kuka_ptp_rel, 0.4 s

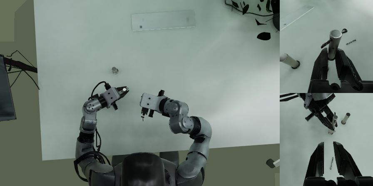R joints -58 -29 22 -39 1 91 66, 258 -1 169, 22 67 -71, 95 -30 1, 16. L joints -25 33 -4 -10 -12 32 -56, 304 71 94, 42 -80 -43, -88 -47 0, 13. Camera 235 13 1113, 5 0 -100, -3 -100 0

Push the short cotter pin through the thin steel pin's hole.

R: PTP_REL {A1 0.40, A2 -1.37, A3 -1.01, A4 -0.99, A5 0.44, A6 0.10, A7 1.04}
L: PTP_REL {A1 -0.47, A2 0.20, A3 0.12, A4 2.12, A5 0.08, A6 -1.59, A7 -0.66}
L: GRIP(0.0)
